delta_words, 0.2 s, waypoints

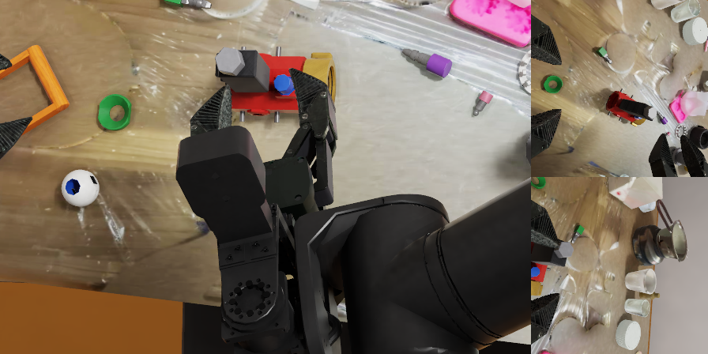R -190 724 144, -19 58 79, 98 3 21, 54. L -416 717 145, 52 83 22, 41 -2 -91, 54. Camera 901, -25 96 9, 97 25 0

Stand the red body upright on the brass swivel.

R left 5 down 29 near 8 tipaway 2 cw 10 tipleft 2 open 1 L left 1 away 1 tipaway 0 open 1
